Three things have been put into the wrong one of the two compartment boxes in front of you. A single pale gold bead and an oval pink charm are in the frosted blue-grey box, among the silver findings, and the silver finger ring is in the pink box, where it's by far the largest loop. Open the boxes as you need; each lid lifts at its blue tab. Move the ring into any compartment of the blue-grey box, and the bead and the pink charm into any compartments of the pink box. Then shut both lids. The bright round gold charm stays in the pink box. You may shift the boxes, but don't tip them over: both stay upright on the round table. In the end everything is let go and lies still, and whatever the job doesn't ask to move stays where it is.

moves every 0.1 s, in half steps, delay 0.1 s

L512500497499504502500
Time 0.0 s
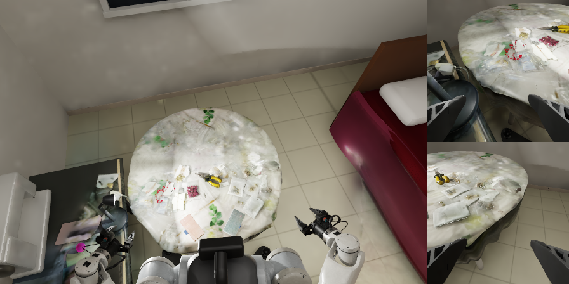C557 R601797345462558572589501546083e582777236 L400800328523560576595503469083e439775222

L525500494496508505500
L553502491493520512500
L576502488491530518500
L573500494490538523500e462452470
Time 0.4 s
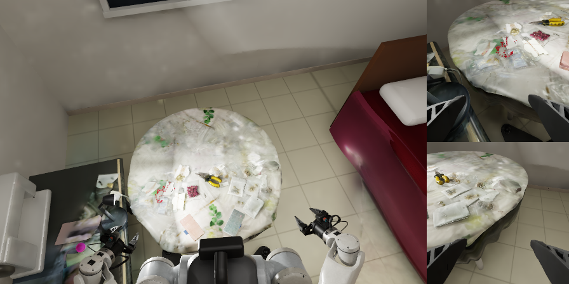C557 R601797345462558572589501546083e582777236 L407800327526565572592507460083e438772220

L560498499487542526500e434446481
L548498500484544526500
L544498502486544527500
L540498504486544527500
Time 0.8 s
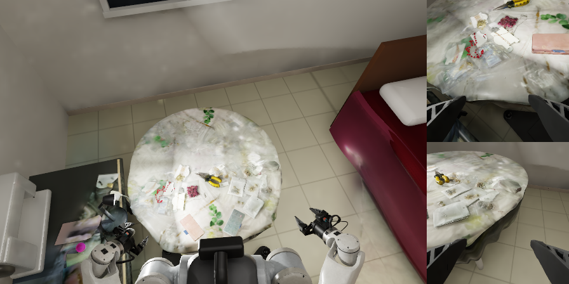C557 R601797345462558572589501546083e582777236 L418800327532575558576516437083e429764217

L542498502486544524500e409440528
L540498504487544526500e407432536
L540500501486544527500
L540500501486542527500
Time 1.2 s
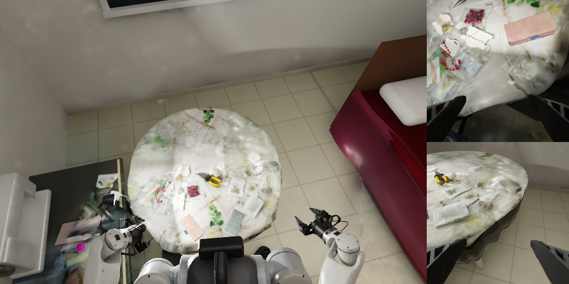C557 R601797345462558572589501546083e582777236 L426799328532586540548521415083e411754223

L540500501484542526500
L540498501484544526500e426428590
L538498504487544526500e433422600
L538500504487544526500
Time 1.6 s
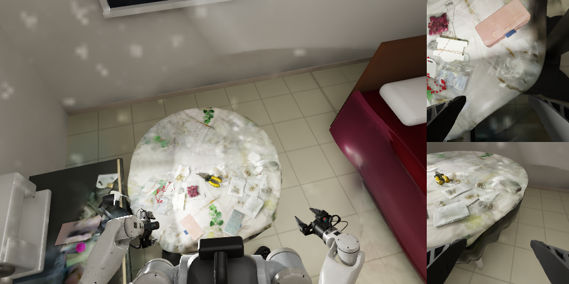C557 R601797345462558572589501546083e582777236 L435799328522596519511517402083e393740243

L541502507487544526500
L547508509487546523500
L548512513489546520500
L552520521494546518500
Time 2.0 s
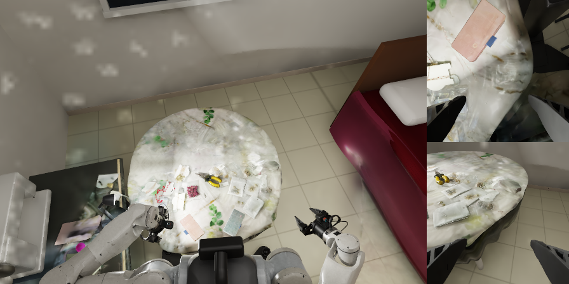C557 R601797345462558572589501546083e582777236 L443799330510599506480508402083e386726265

L560528524493548515500
L569540532495548509500
L577546541499548504500
L571548539499544504500
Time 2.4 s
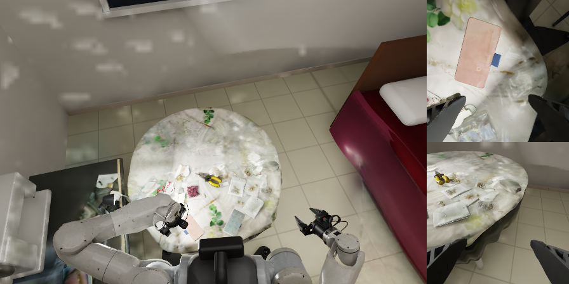C557 R601797345462558572589501546083e582777236 L458806336501600501443501418083e393713298

L567544538499538502500
L546532529500526500500e556486565
L526520518500516500500e542480541
L508508509500506503500
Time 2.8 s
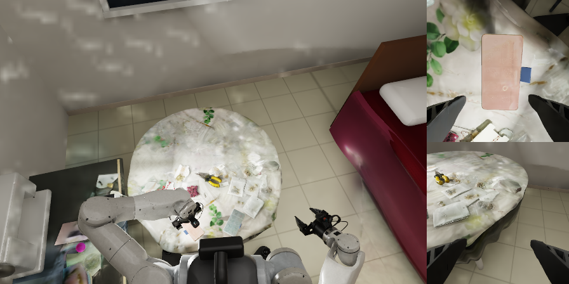C557 R601797345462558572589501546083e582777236 L470813343500600500424500435083e405711316

L502502504
hold
hold
hold
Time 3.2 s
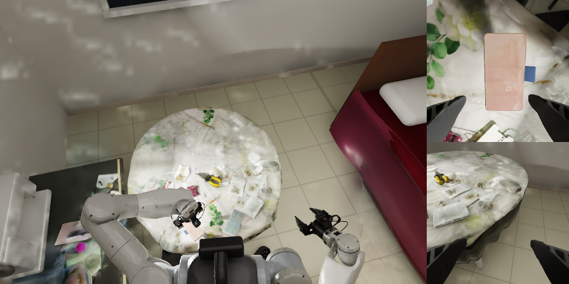C557 R601797345462558572589501546083e582777236 L471814343499600500423500436083e407710318

L497512495
L492524488
L491536485
L494538485e511500512
L495534491e519492515
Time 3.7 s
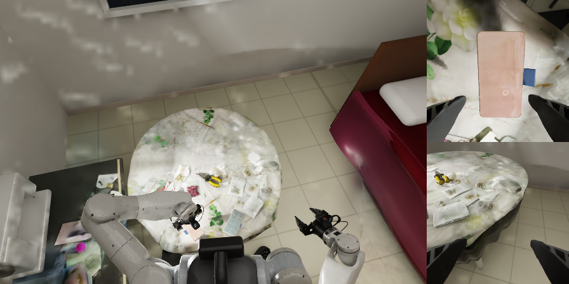C557 R601797345462558572589501546083e582777236 L470818342499600500423500436083e407712318

L496526499
L499514502500502500477
L498506499500502500477
L500502500500500500487e509488505
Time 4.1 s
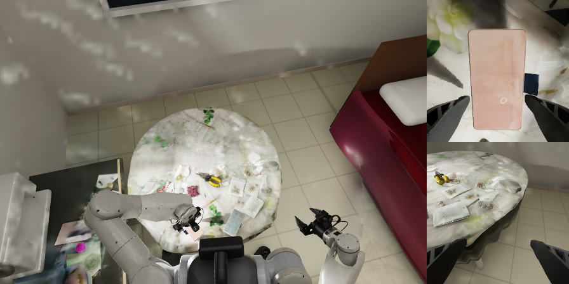C557 R601797345462558572589501546083e582777236 L469823341499600500423500436068e410711320

Le509488505
hold
hold
L498498499495500506507
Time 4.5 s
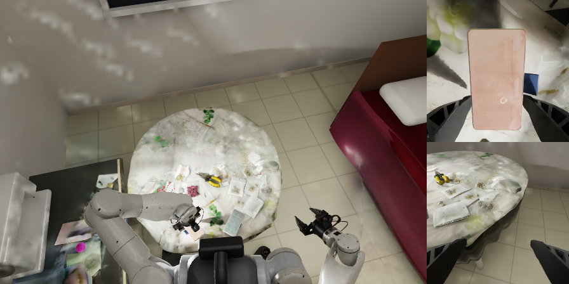C557 R601797345462558572589501546083e582777236 L470823341499600500423500436063e411710321

L498496499490500513500
L503492500479500524500
L504486501470500535500
L507486508468500541500e624488563
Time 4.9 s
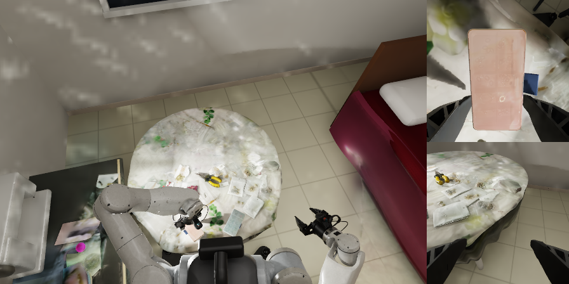C557 R601797345462558572589501546083e582777236 L469822340485598488424481438063e421709327

L507486513466500542500e639494554
L506486518469500542500
L506488518471498540500
L506494512480498528500
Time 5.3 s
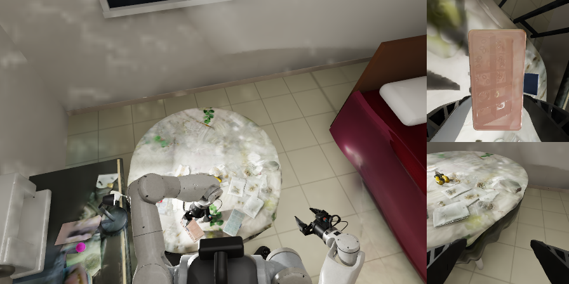C557 R601797345462558572589501546083e582777236 L470819341457583464436444448063e445710337

L506498512489498517500e576506504
L502498507494498508514e560484499
L500498510502500504510
L500494510508500493515
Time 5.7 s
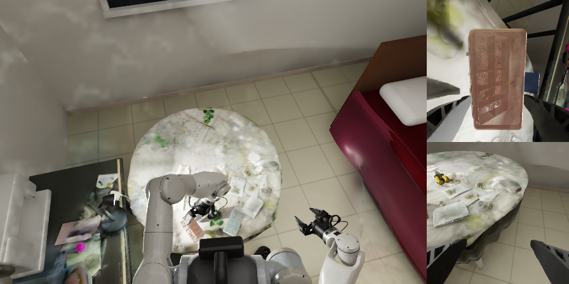C557 R601797345462558572589501546083e582777236 L471818342448574456443432454070e458712339

L508490509513500487509
L505474504523500475506e467412477
L504464498533500462500e434388461
L488474493536500457500
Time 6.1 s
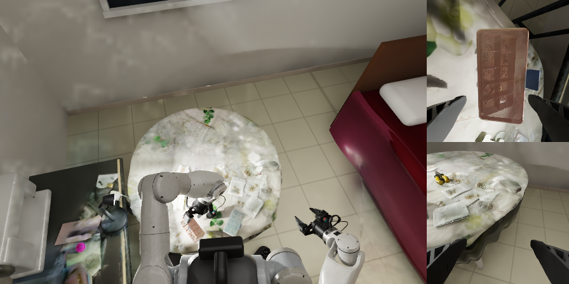C557 R601797345462558572589501546083e582777236 L473815344461586467434449445082e452703336

L486494482535502456500
L492508481532502459500
L499516489531500461500
L505526494520500475500
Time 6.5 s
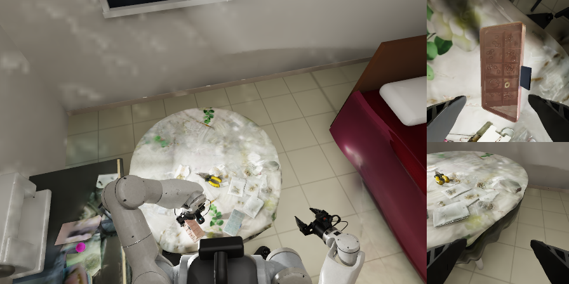C557 R601797345462558572589501546083e582777236 L471814343487599490424484437082e432691327

L508530499509500489500
L514518508
L513502513e502510507
L516488515e502502501
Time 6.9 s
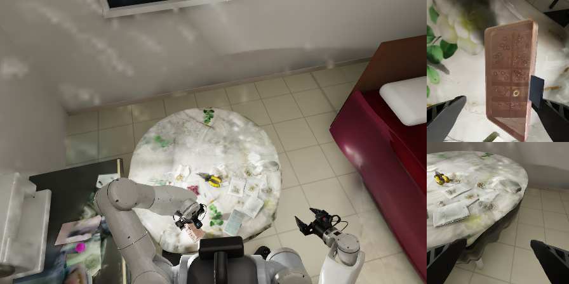C557 R601797345462558572589501546083e582777236 L473819344499600500422499437082e426694325

L513482513
L516474518
L523470523
L527472527
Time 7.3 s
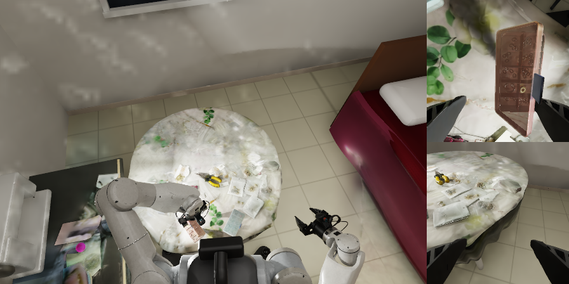C557 R601797345462558572589501546083e582777236 L477815346499600500423499437082e427694325

L529474528
L532482530
L534488532
L533498529
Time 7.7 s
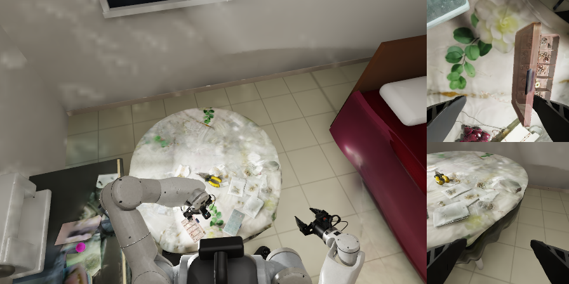C557 R601797345462558572589501546083e582777236 L483811352499600500423499437082e431692327

L533506529
L527510524
L522510520
L513506510
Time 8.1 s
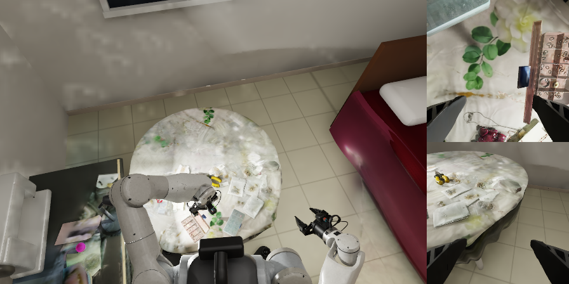C557 R601797345462558572589501546083e582777236 L488812356499600500422500437082e435695330

L505502504
hold
hold
L500486497
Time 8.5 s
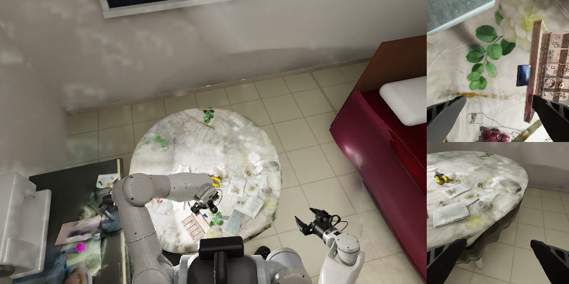C557 R601797345462558572589501546083e582777236 L489813358499600500423500437082e437695331

L498472496
L498460493500502500500
L500454490500506500500
L517470488500520500500
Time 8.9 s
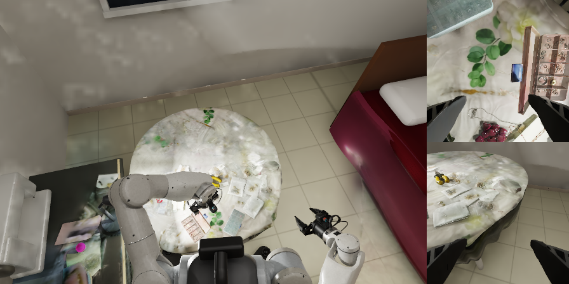C557 R601797345462558572589501546083e582777236 L489807357499600500422499438082e436692329

L534492486500532500500
L554508477500548500500
L568516472500560500500
L575520473500566500500e554520522
